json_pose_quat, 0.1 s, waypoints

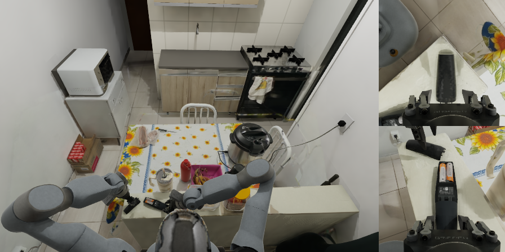R 330 109 172, 20 54 -82, 94 -34 0, 42. L 355 301 194, 10 -9 -99, 65 76 -1, 58. Camera -101 3 1313, 70 -4 -72, -3 -100 3
{"right": {"position": [0.330, 0.109, 0.172], "rotation": [0.173, -0.781, -0.547, -0.247], "gripper": 0.042}, "left": {"position": [0.355, 0.301, 0.194], "rotation": [0.065, 0.345, 0.936, -0.027], "gripper": 0.058}}

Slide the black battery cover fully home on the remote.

{"right": {"position": [0.331, 0.110, 0.172], "rotation": [0.172, -0.782, -0.546, -0.248], "gripper": 0.025}, "left": {"position": [0.349, 0.303, 0.191], "rotation": [0.064, 0.342, 0.937, -0.026]}}
